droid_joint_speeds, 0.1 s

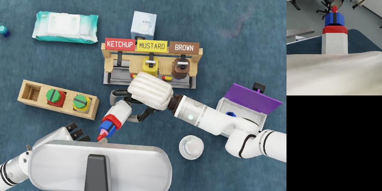R joints 61 -90 10 -77 -102 51 34, 331 85 211, -58 72 -39, 63 70 35, 43, tips -19 92 124, -34 133 145, -32 81 87, -42 81 67, -56 83 55. L joints -31 -74 15 -88 125 104 20, 237 136 280, 18 -73 -66, 24 -62 75, 48, tips -3 89 126, 12 135 147, 18 80 84, 35 78 77, 50 82 63. Camera 205 21 1124, 18 1 -98, 5 -100 0

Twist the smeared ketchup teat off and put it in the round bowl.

[-0.02, 0.01, 0.02, -0.11, 0.08, -0.04, -0.11, 1.00, 0.000, 0.000, 0.000, 0.000, 0.000, 0.000, 0.000, 0.000, 0.000, 0.000, 0.000, 0.000, 0.000, 0.000, 0.000, 0.00, 0.00, 0.00, 0.00, 0.00, 0.00, 0.00, 0.48, 0.000, 0.000, 0.000, 0.000, 0.000, 0.000, 0.000, 0.000, 0.000, 0.000, 0.000, 0.000, 0.000, 0.000, 0.000]
